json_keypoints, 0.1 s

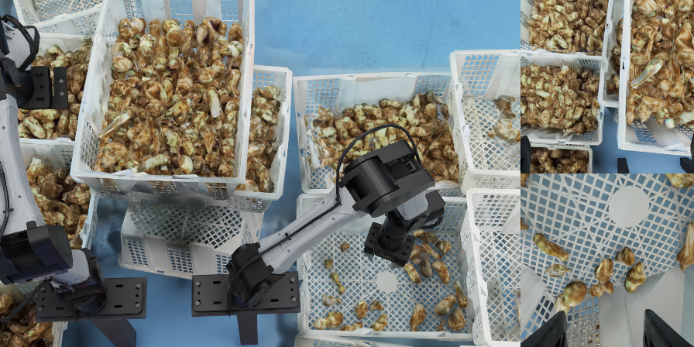R 127 -468 186, -16 5 -99, -43 -90 2, 49. L 276 197 702, 49 1 -87, 1 -100 -1, 98. Camera -352 -164 1627, 44 -2 -90, -4 -100 0
{"right": {"points": [145.6, -474.5, 304.3, 141.3, -437.0, 185.4, 112.1, -499.1, 186.6]}, "left": {"points": [217.0, 195.4, 806.4, 276.1, 137.9, 701.0, 275.2, 256.1, 702.3]}}

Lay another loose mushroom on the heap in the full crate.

{"right": {"points": [114.8, -465.0, 277.8, 104.8, -421.3, 161.3, 74.9, -483.2, 160.9]}, "left": {"points": [216.9, 195.3, 806.5, 276.1, 137.8, 701.2, 275.1, 256.0, 702.5]}}
